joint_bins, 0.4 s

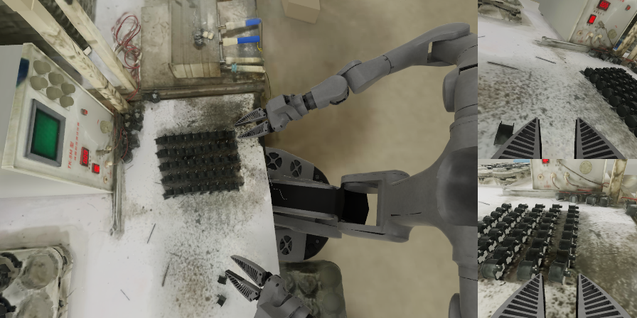R joints -126 -56 11 -139 52 -25 -11, 480 -180 26, 81 37 -46, 41 -91 0, 39. L joints 135 30 -39 -147 -73 44 4, 425 258 71, 81 -34 -47, -17 -92 37, 42. Camera 431 134 885, 4 -24 -97, -98 -18 0

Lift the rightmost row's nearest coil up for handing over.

143 127 115 133 128 126 125 82 128 128 128 128 128 128 128 92
